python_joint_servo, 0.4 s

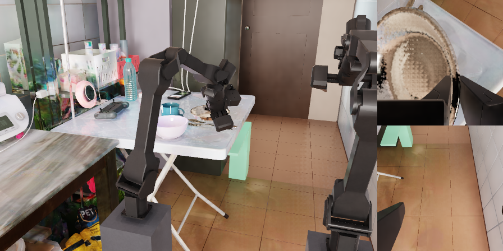R joints 0 71 75 -44 -1 0, 358 -245 289, 77 1 -63, 1 -100 -1, 86. L joints -18 106 81 -28 -16 46, 470 147 128, 63 8 -78, -65 -50 -57, 5. Camera -688 -111 531, 90 28 -34, 30 -95 0
right.servo_j([-0.001, 1.235, 1.307, -0.761, -0.012, 0.008])
right.gripper.move(0.086)
left.servo_j([-0.318, 1.858, 1.410, -0.492, -0.272, 0.795])
left.gripper.move(0.005)

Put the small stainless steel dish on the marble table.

left.servo_j([-0.291, 1.793, 1.359, -0.516, -0.294, 0.762])
left.gripper.move(0.000)
